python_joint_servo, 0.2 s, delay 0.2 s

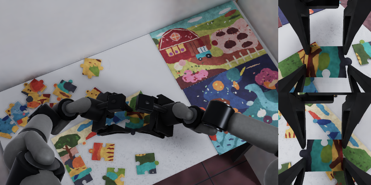R joints -9 50 -38 -130 18 39 -26, 396 -9 73, 28 68 -67, 92 -38 -1, 56. L joints -66 16 -115 -42 66 -45 -61, 409 28 69, -31 -76 -57, -93 37 0, 62. Camera 46 102 1095, 39 -12 -91, -28 -96 0
right.servo_j([-0.164, 0.877, -0.659, -2.271, 0.313, 0.689, -0.456])
right.gripper.move(0.056)
left.servo_j([-1.151, 0.276, -2.001, -0.736, 1.147, -0.794, -1.056])
left.gripper.move(0.062)

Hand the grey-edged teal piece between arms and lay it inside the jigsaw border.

right.servo_j([-0.164, 0.877, -0.659, -2.271, 0.313, 0.689, -0.460])
right.gripper.move(0.050)
left.servo_j([-1.151, 0.274, -2.001, -0.733, 1.147, -0.794, -1.056])
left.gripper.move(0.050)
